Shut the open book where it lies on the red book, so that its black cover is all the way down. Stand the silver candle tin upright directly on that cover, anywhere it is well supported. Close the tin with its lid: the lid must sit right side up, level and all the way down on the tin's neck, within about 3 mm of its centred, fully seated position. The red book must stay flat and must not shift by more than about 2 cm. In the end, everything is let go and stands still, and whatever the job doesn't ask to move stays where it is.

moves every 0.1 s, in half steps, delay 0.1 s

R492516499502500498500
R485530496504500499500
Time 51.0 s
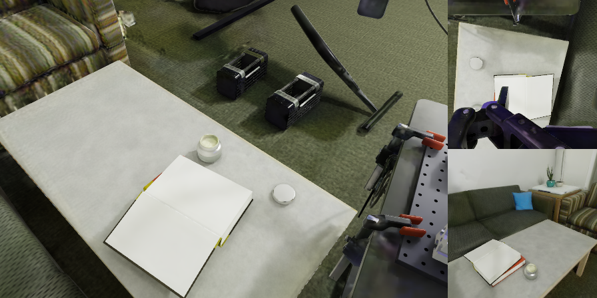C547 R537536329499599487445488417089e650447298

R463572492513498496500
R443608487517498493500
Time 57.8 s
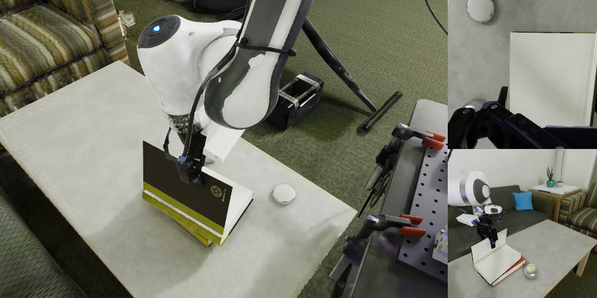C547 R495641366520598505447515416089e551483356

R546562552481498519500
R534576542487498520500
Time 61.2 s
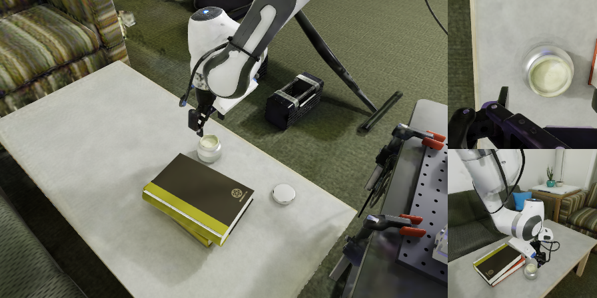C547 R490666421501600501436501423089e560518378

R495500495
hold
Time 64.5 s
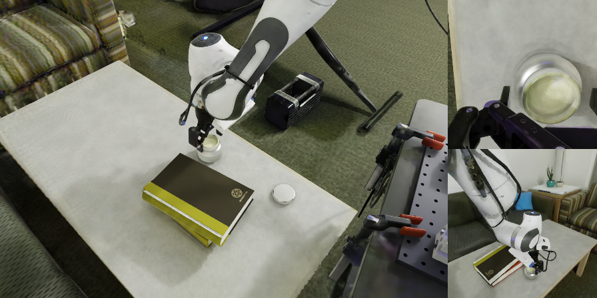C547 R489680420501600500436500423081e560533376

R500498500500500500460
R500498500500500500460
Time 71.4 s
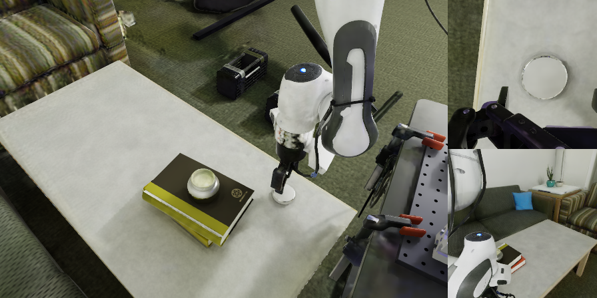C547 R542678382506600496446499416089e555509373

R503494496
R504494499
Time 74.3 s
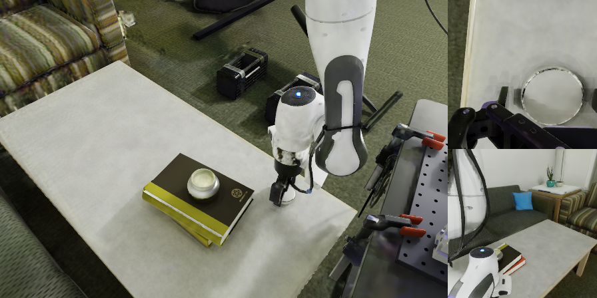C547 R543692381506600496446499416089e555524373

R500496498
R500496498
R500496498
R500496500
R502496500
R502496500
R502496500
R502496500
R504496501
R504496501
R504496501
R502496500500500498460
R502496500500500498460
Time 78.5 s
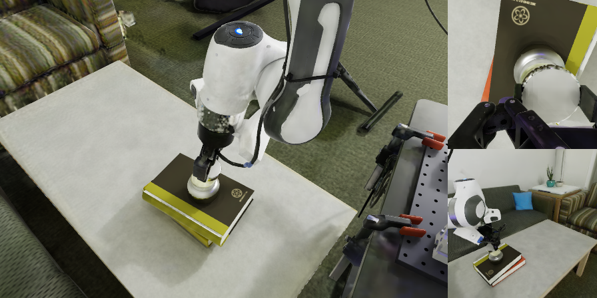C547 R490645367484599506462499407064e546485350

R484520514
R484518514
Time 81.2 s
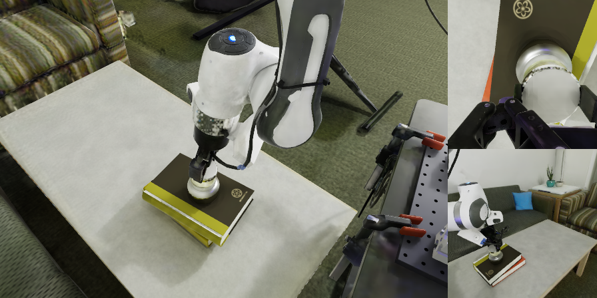C547 R488648369484599506461500408064e545488350

R501544496
R496546497
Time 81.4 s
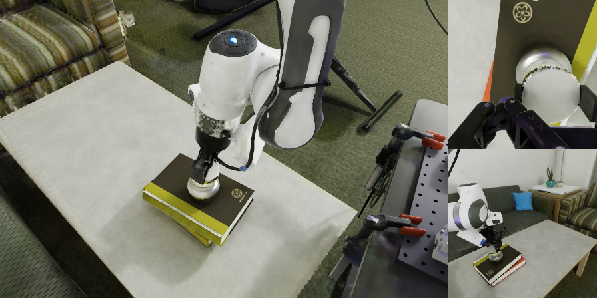C547 R489649368485599506461500408064e544489350

R490546498
R481540503
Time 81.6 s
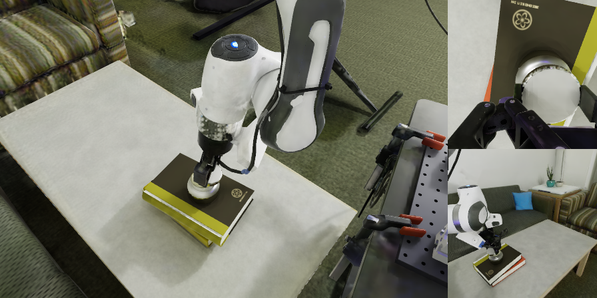C547 R491651367486599505461500408064e544490350

R477534504503498507490
R470528507503498507490
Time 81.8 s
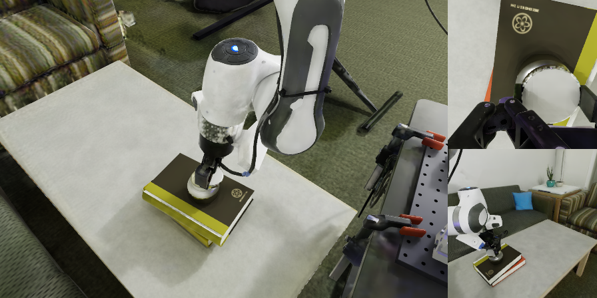C547 R491652367487599505461500408064e544491351

R466526509503498507490
R464524511503498505490
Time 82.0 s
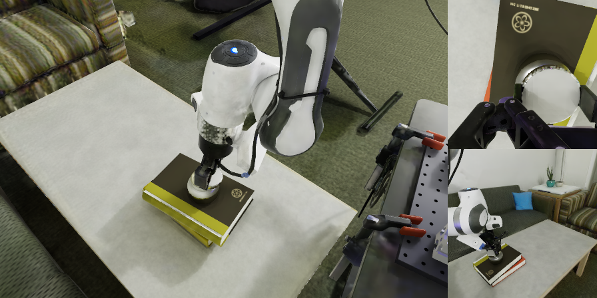C547 R490653368487599505461499408064e543492351

R464524511
R470528507502498500490
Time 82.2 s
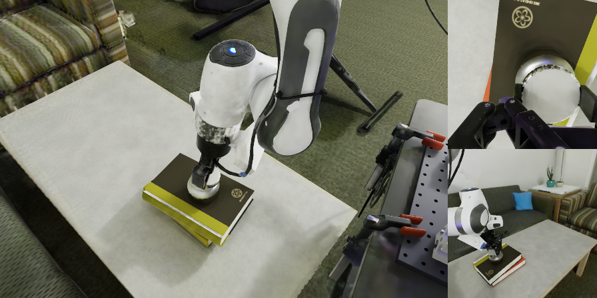C547 R489653368486599506461500408064e543493351

R477532504498498498490
R481534503495498491490
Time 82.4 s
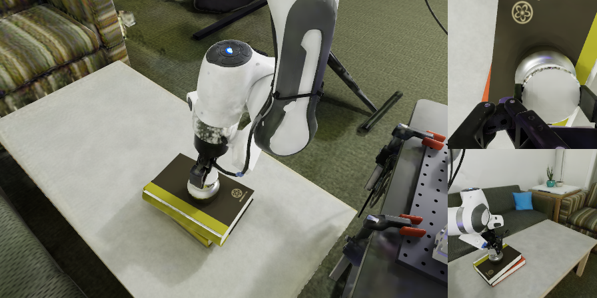C547 R488653368486599506461500408064e543493351

R485534506494498487490
R487534508493498483490
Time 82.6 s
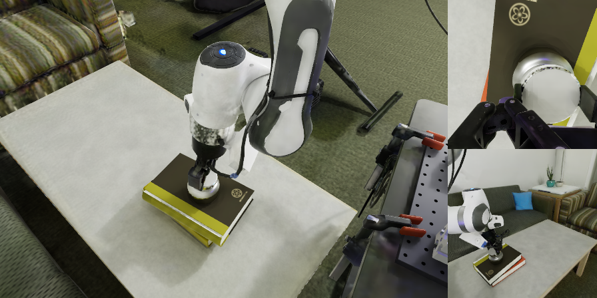C547 R488654368490599505460500408064e544493352

R489534508491496480490
R491536507489496478490
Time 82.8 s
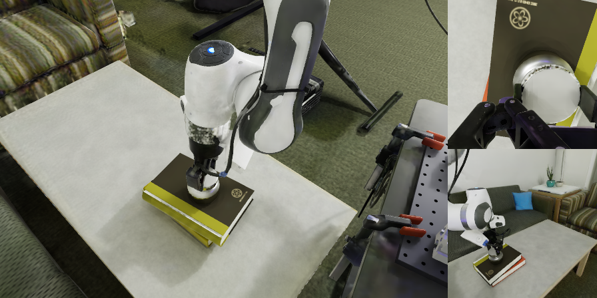C547 R488655368495600503460501408064e545494355

R491536503487496478490
R488536502490498486490
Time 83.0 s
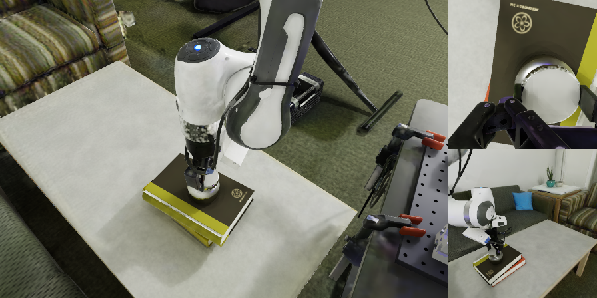C547 R489655368502600501460501408064e547494358

R488536502493498493490
R488536502
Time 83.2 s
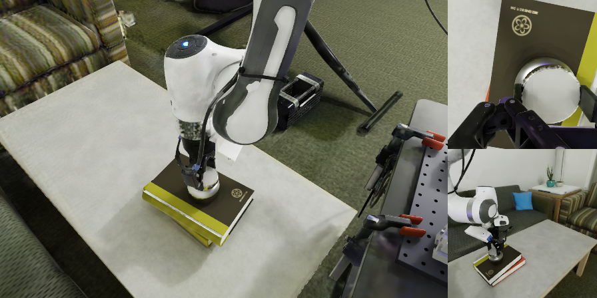C547 R489655368506600498461501408064e548495360

R489536502
R489536502
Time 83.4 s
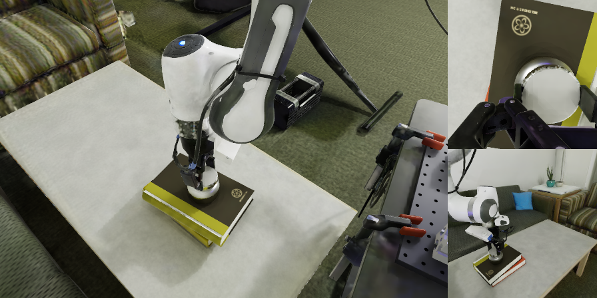C547 R488655368507600498461501408064e548495361

R489536502
R492536501
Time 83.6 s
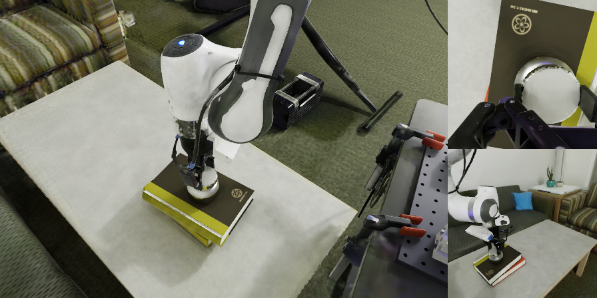C547 R488655368507600498461500408064e548496361

R498536500
R500532498
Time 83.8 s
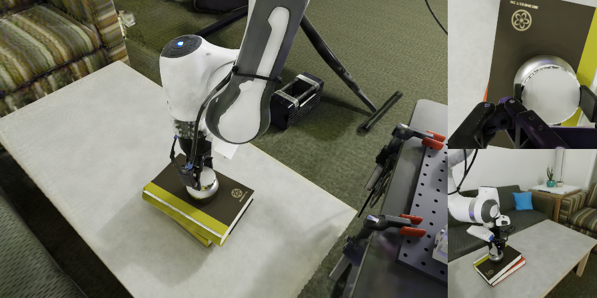C547 R487656369507600497461500408064e548497361

R500520500
R500514500
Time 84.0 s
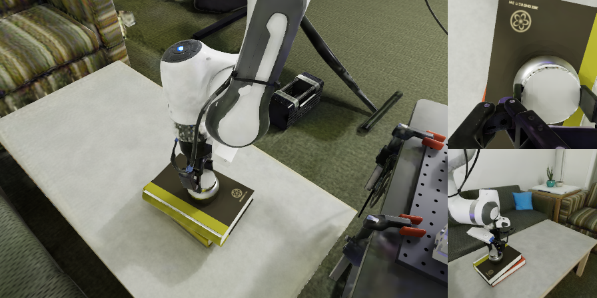C547 R487658368507600497461500408064e548498361

R500514500
R500504500500500500525
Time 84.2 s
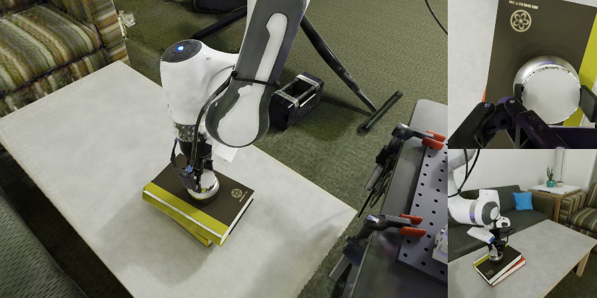C547 R487658368507600497461500408064e548498361

R500496502500500500525
R500474500500500500525
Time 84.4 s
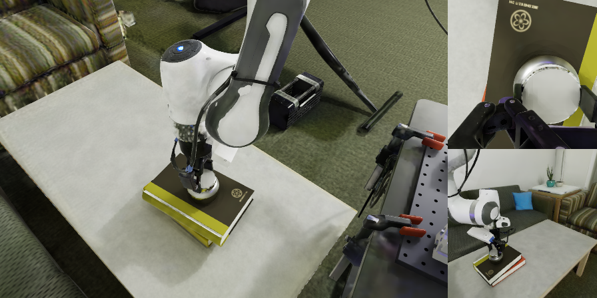C547 R487658368507600497461500408067e548498361

R500450502500500500518
R512410498500500500509
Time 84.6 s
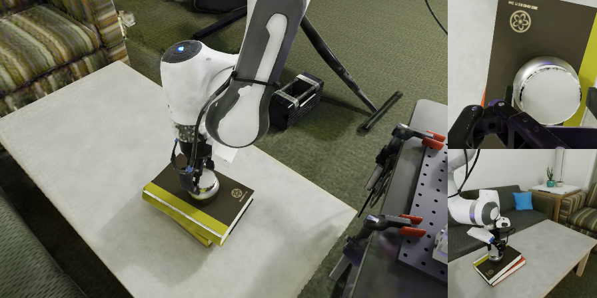C547 R487658368507600497461500408084e548498361

R528376492
R540376488
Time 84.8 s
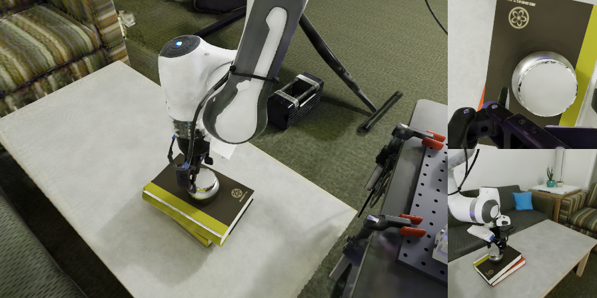C547 R486654368506600496461499408089e549496362

R549388485
R547420487
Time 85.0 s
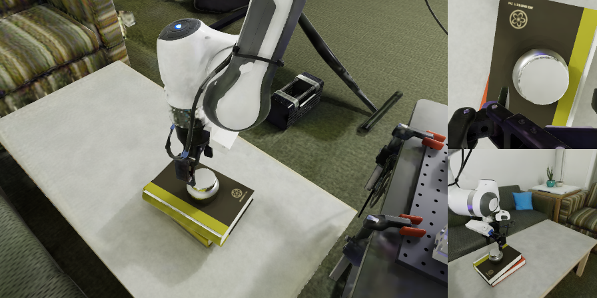C547 R486647368506600496461499408089e551490361

R538448488
R530466491
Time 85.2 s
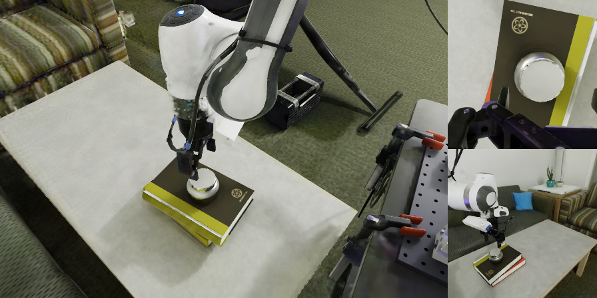C547 R488642368506600496461499408089e553485361

R524474492
R519476495
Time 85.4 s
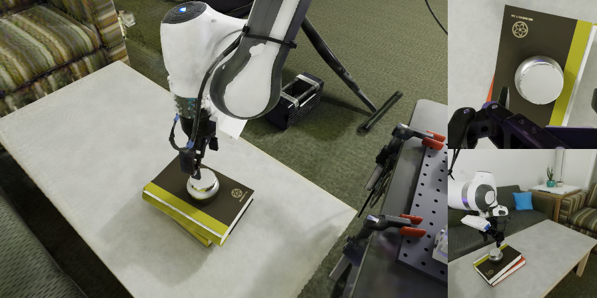C547 R490641367507600496461499408089e553484360

R517476497
R512476498
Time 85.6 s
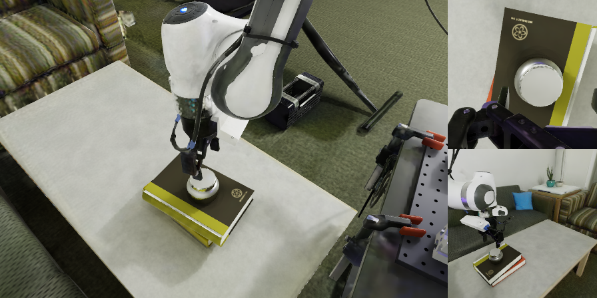C547 R490641367507600496461499408089e553483360

R508482499
R504488499
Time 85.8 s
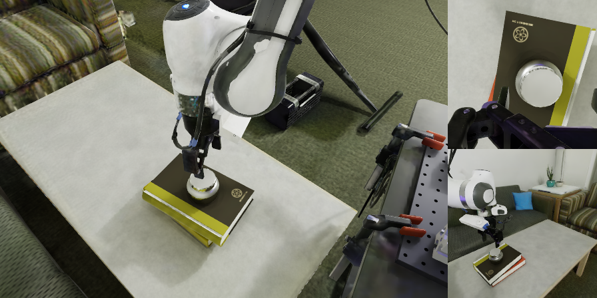C547 R491639367507600497461500408089e554481360

hold
hold
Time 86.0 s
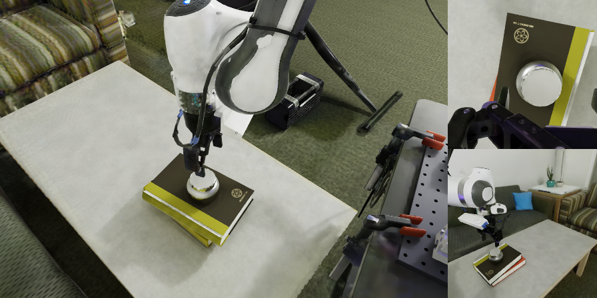C547 R492638367507600497461500408089e555480359

R498506500
R496506499
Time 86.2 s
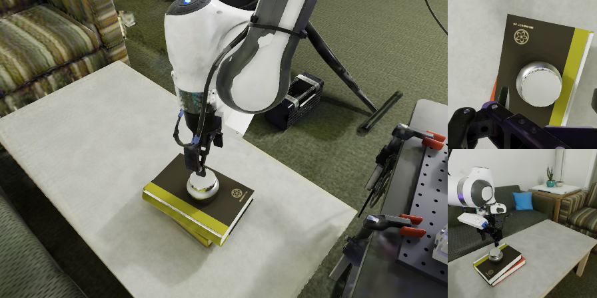C547 R492638366507600497461500408089e555480359

R496506501
R496506501
R496506501
R496506501
R496506501
R496506501
R496506501
R494506501
R494504501
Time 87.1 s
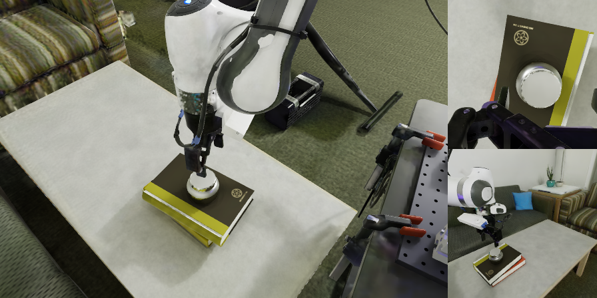C547 R493638366508600497461500408089e555480359

R494502501
R496502501
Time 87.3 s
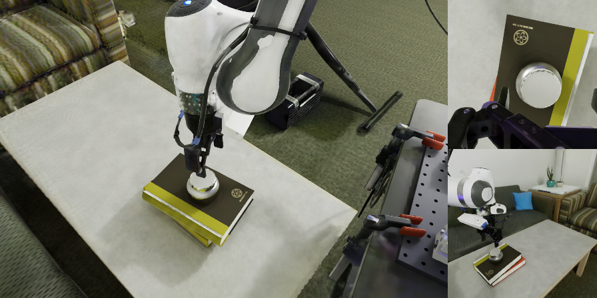C547 R492638366507600497461500408089e555480360

hold
hold
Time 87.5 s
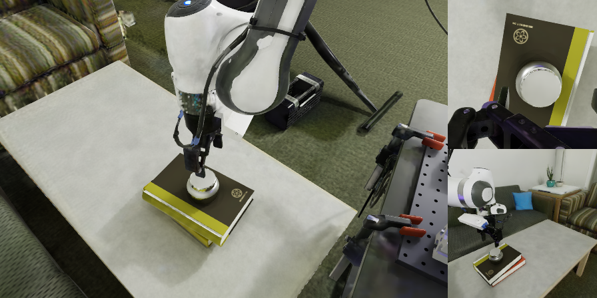C547 R492638366507600497461500408089e555480360

done
